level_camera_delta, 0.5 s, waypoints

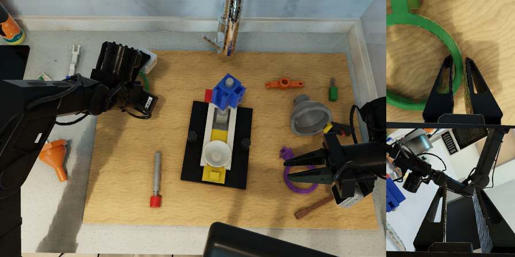R 171 508 122, -97 25 -7, -5 -47 -88, 26. L -119 673 342, 25 86 44, 86 1 -50, 8. Camera 706, 0 93 36, 100 0 0

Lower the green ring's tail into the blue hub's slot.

R457500511500500500499 L501468489502507508492
